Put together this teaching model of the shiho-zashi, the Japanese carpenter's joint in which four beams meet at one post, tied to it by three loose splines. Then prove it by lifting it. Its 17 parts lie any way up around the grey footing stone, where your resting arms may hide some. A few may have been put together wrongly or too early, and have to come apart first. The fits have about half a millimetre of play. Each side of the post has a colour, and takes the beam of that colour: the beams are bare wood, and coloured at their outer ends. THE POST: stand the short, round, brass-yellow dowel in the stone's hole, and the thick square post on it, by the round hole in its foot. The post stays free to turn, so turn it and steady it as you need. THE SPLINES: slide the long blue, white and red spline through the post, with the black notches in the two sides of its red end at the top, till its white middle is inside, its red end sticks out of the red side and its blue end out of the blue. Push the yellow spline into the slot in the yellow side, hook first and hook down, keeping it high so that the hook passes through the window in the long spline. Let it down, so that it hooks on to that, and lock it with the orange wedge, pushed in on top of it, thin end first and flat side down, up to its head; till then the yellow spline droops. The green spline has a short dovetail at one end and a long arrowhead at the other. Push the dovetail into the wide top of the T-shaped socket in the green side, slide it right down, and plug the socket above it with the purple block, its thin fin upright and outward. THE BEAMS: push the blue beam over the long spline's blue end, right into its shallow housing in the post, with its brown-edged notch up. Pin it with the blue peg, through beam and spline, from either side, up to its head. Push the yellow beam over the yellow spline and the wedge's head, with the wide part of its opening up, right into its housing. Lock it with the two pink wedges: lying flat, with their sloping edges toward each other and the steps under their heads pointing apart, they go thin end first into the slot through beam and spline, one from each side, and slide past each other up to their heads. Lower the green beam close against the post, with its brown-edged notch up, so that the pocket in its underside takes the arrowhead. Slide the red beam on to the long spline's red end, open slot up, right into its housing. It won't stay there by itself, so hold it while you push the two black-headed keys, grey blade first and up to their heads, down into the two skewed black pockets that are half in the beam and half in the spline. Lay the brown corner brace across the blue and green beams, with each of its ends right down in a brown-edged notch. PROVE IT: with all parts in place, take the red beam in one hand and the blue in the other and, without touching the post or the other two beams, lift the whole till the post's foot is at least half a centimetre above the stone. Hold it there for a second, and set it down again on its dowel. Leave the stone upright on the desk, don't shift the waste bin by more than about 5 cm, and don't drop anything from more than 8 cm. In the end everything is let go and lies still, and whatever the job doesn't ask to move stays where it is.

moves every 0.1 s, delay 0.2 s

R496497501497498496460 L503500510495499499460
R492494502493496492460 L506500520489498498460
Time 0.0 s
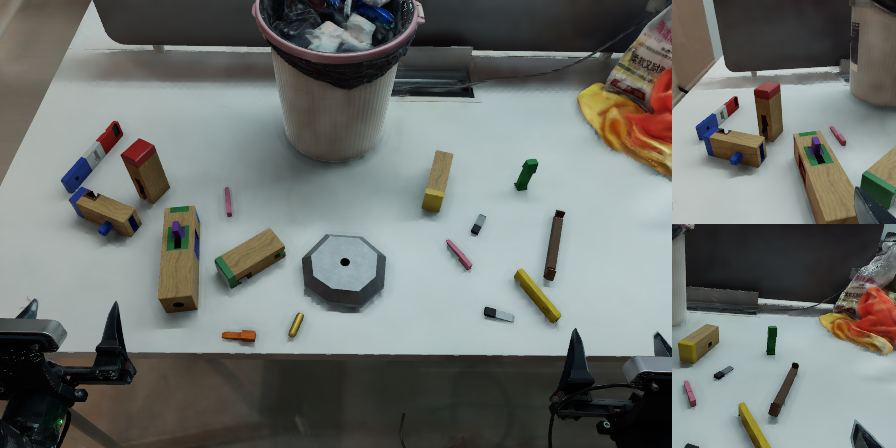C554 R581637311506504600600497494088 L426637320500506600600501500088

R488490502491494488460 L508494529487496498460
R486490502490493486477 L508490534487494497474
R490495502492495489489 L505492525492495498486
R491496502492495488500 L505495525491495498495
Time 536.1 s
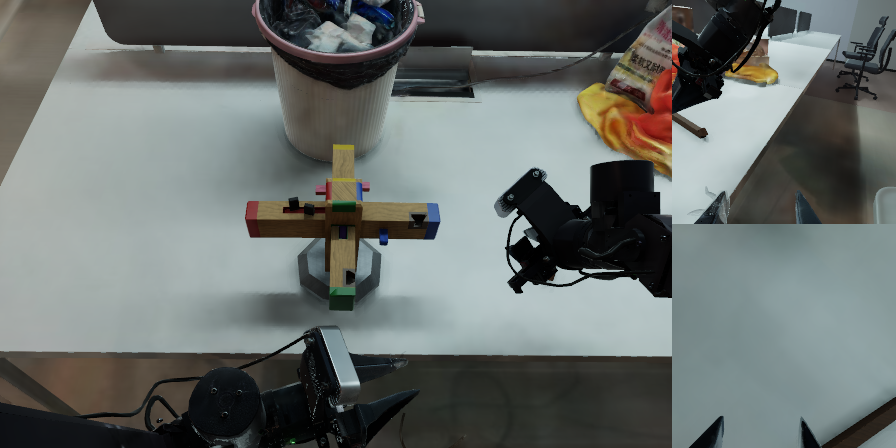C554 R567652352475579556579483559035 L522635298595500531531488406031

R521505505510522504500 L521503520522495507500
R519505505510522504500 L521506523522494507500
R518504505510522505500 L520508524522494507500
R517505505510522505500 L519511526522494508500
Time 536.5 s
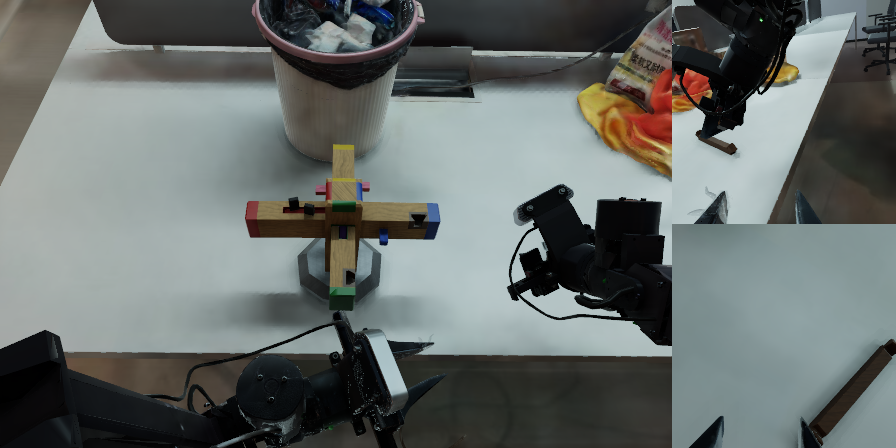C554 R574656351487573568592483536035 L531639305594501535535515407031

R516504506511522505500 L518512527522494508500
R514504506511522505500 L516515528521493508500
R513504506510520505500 L514515525520494507500
R510502505507515504500 L508507517514496505500
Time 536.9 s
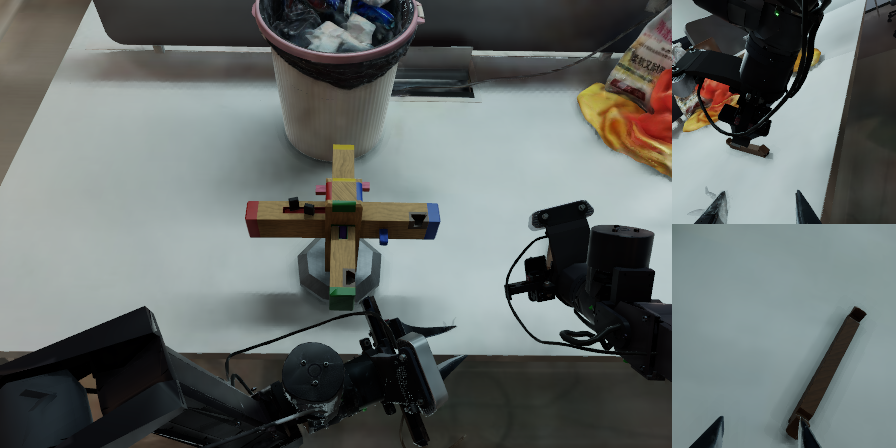C554 R579660351501565576598486511035 L539646313591501541536542417031

R509501505507514504500 L507504514512496504500
R508502504507513503500 L507504513512497503500
R509504503506513503500 L507508513511497504500
R508501503506511502500 L505504510509498503500
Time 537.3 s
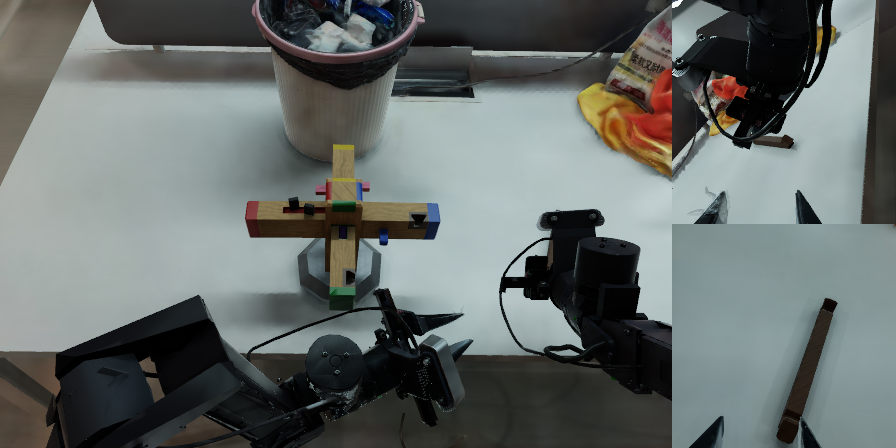C554 R581662352511559580599490493035 L543651320589501545536558427031

R508501503506511503500 L504500509508497502500
R508502502506511503500 L504500507507498502500
R508502502506512503500 L504500507507498502500
R508501502506511502500 L504500506507498502500
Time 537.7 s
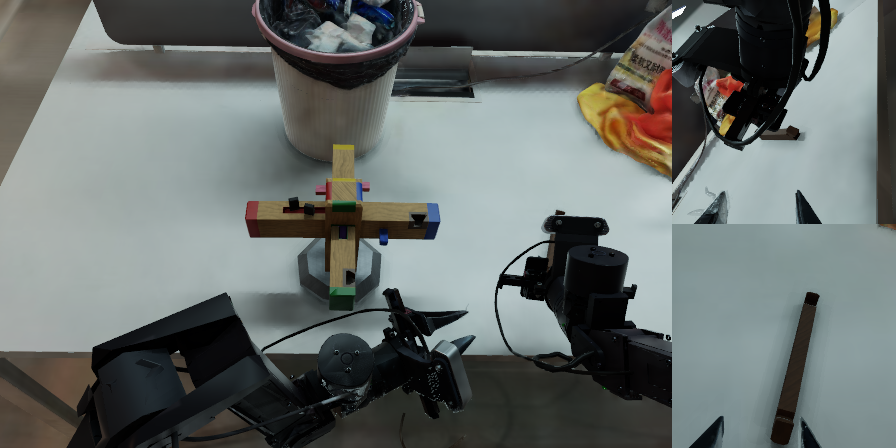C554 R583664352518556581598494482035 L545655323588501547534567434031

R509501502506512502500 L502499505504498500500
R510502502506512502500 L500496503
R509502501505510502500 L500494502
R507499501503507501500 L500494501
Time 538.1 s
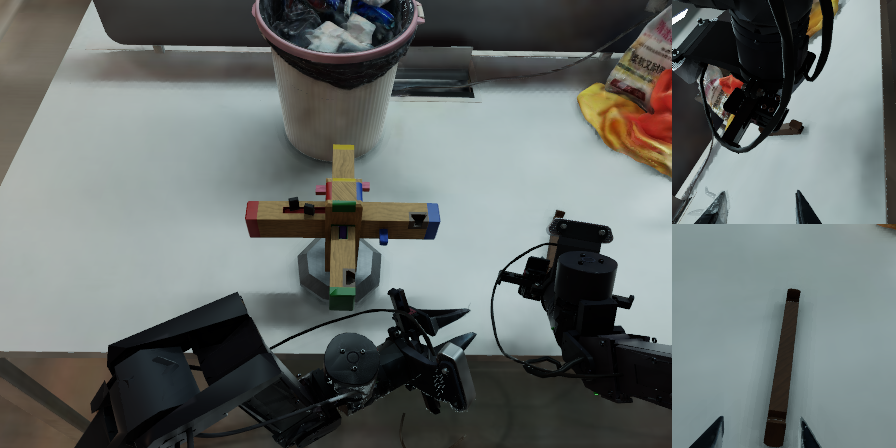C554 R584665352526553581596498471035 L547657324588501548533571438031

R504498501502504500500 L500494501
R503498501502503500500 L500494501
R503498501502503500500 L500495501
R504498501502503499500 L500497501
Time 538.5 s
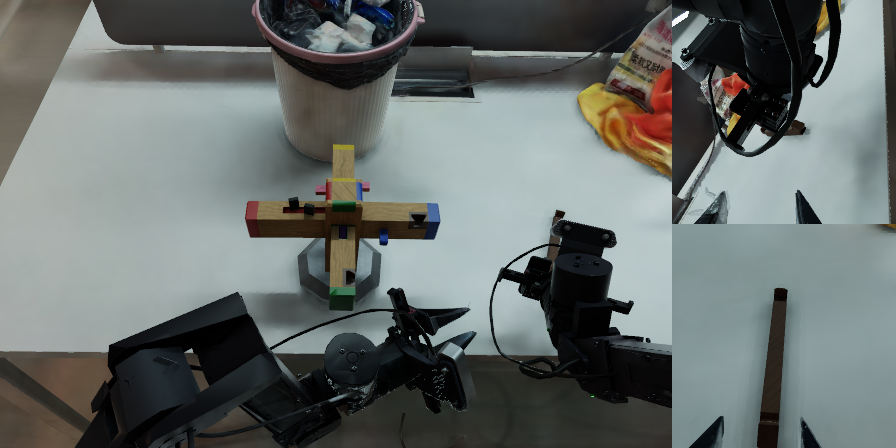C554 R586666352529552581594500466035 L547656325588500548534571438031

R503499500 L500498500
hold
hold
hold
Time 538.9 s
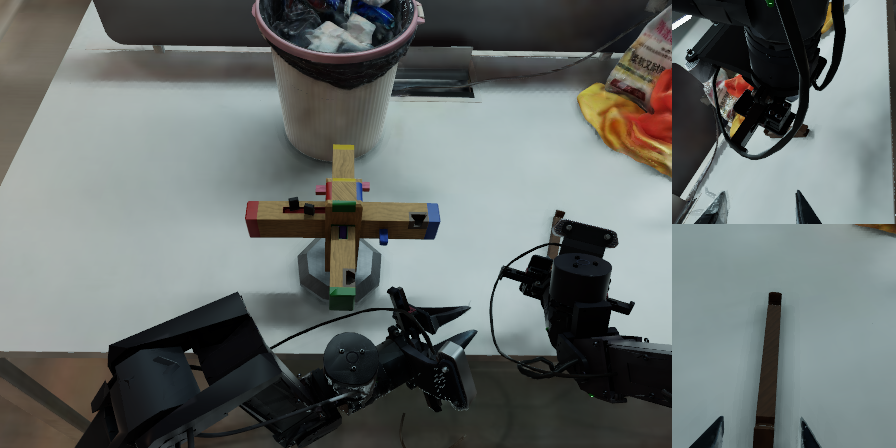C554 R586665353531550581593500464035 L547656325587499549534571439031

hold
R502509508
R504516514
R504512512
R503508512
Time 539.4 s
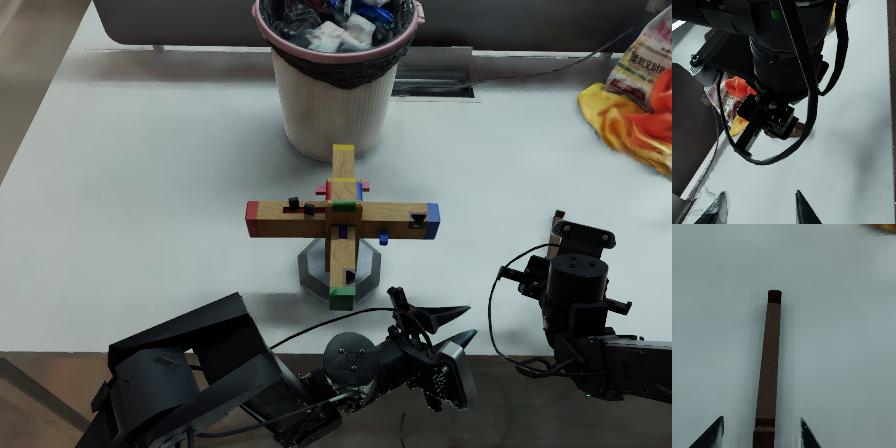C554 R587668354532551580593500464035 L547656325587499549535571439031

R502508514
R502510512
R502507510
R502504508
